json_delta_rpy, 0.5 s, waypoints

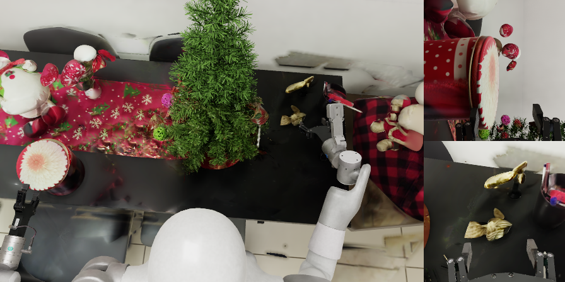R 572 -318 160, 79 23 -57, 28 -96 0, 71. L 238 550 195, 100 -4 -1, 1 0 100, 70. Camera 20 -4 1299, 37 2 -93, 10 -100 2

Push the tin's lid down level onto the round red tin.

{"left": {"position": {"x": 10.5, "y": -0.5, "z": 1.6}, "rotation": {"roll": -0.1, "pitch": -0.3, "yaw": 0.0}, "grip": 1.00}}
